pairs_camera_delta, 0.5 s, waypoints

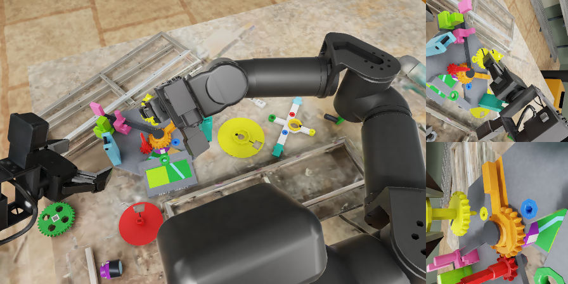R -153 -93 805, -47 -7 88, -76 53 -36, 42. L -237 27 626, 43 -30 85, 85 46 -27, 106. Camera 877, 0 -52 -86

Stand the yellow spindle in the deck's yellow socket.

R: position x=+0 y=+4 z=+5 rotation rx=+1.0 ry=-0.5 rz=-0.8 grip=-42 | L: position x=+0 y=+0 z=+0 grip=+1
